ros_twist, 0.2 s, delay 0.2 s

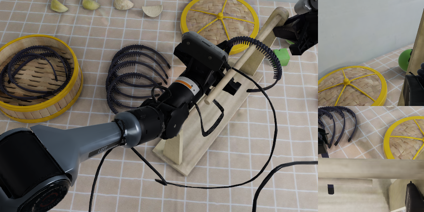R 543 -187 194, 42 67 -62, 86 -51 2, 11. L 488 -78 184, 86 -50 -10, -51 -85 -11, 5. Camera 6 0 753, 50 6 -86, 12 -99 0

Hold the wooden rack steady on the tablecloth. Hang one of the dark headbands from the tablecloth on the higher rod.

right_twist: {linear: {x: 0.000, y: 0.000, z: 0.000}, angular: {x: 0.00, y: 0.00, z: 0.00}}
right_gripper: {position: 0.006}
left_twist: {linear: {x: 0.037, y: -0.028, z: -0.008}, angular: {x: -0.01, y: 0.01, z: -0.01}}
left_gripper: {position: 0.000}
